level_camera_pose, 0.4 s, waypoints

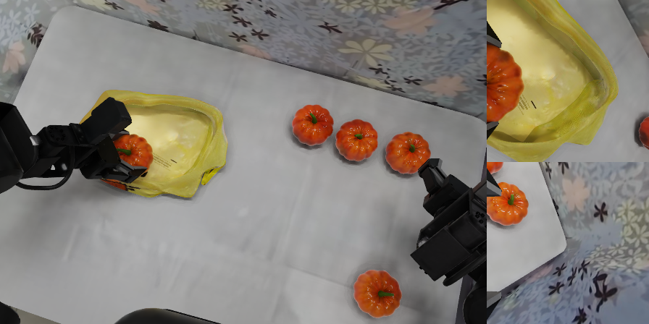R 365 676 144, 47 71 52, 74 0 -67, 95. L -221 789 228, 44 87 23, 48 -1 -88, 76. Camera 850, 0 97 26, 100 0 0
R591669286547571552574500433095 L445697307544587523548499412076

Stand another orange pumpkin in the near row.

R591669286547571552574500433096 L465685295548587514529499404050
